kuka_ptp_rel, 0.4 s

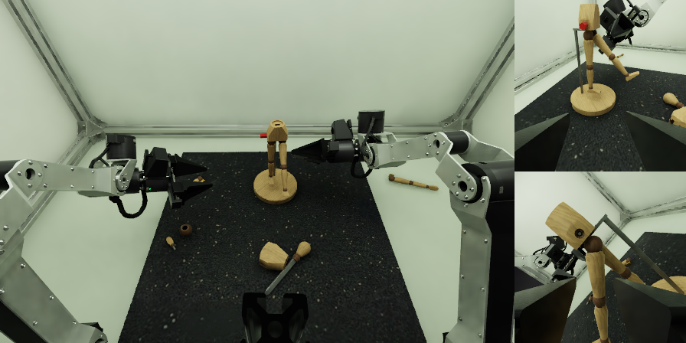R joints 7 125 80 17 -80 21, 445 -64 161, 3 100 -9, 64 -8 -76, 38. L joints 5 100 51 4 62 43, 383 161 138, 38 -86 -33, -92 -40 -1, 56. Camera -44 9 591, 70 4 -71, 3 -100 -3

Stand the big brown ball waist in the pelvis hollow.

R: PTP_REL {A1 -3.04, A2 -0.79, A3 2.57, A4 -15.85, A5 -2.52, A6 -12.66}
R: GRIP(37.8)
L: PTP_REL {A1 6.10, A2 -3.01, A3 -7.36, A4 -5.21, A5 -0.32, A6 10.02}
L: GRIP(55.7)
